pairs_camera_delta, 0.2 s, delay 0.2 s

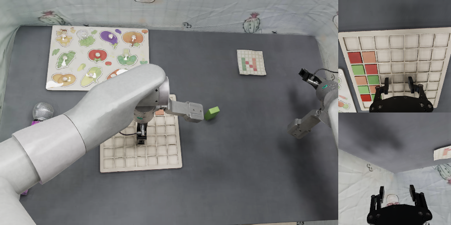R 413 -97 873, 20 -34 92, -90 -44 4, 57. L -80 46 848, -13 34 93, 8 94 -33, 45. Camera 840, 13 -34 -93

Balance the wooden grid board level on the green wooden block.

R: position x=+0 y=+0 z=+0 rotation rx=-0.1 ry=+0.0 rz=+0.0 grip=+1 | L: position x=-1 y=+3 z=+9 grip=-1
